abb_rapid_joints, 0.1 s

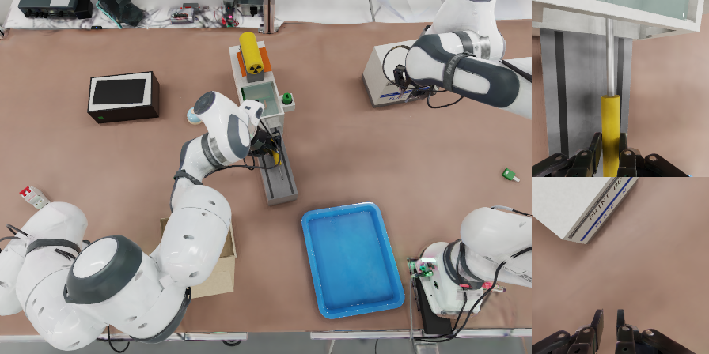R joints -32 -13 46 -134 10 125 47, 468 -392 254, 0 0 -100, -61 -79 0, 15. L joints -121 59 75 -123 -104 119 -5, 358 -3 110, 3 -50 -87, 23 -84 49, 18. Camera -86 18 1053, 35 1 -94, -1 -100 -1
T_ROB_R: MoveAbsJ [-32.2,-12.9,46.2,-133.6,10.4,125.2,47.0], vmax, fine, tool0;
T_ROB_R: g_MoveTo 15.0;
T_ROB_L: MoveAbsJ [-121.2,59.5,74.7,-122.5,-103.6,118.5,-4.7], vmax, fine, tool0;
T_ROB_L: g_MoveTo 17.7;

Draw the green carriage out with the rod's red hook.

T_ROB_R: g_MoveTo 14.6;
T_ROB_L: MoveAbsJ [-120.6,60.2,74.0,-121.8,-104.4,119.1,-4.7], vmax, fine, tool0;
T_ROB_L: g_MoveTo 0.0;
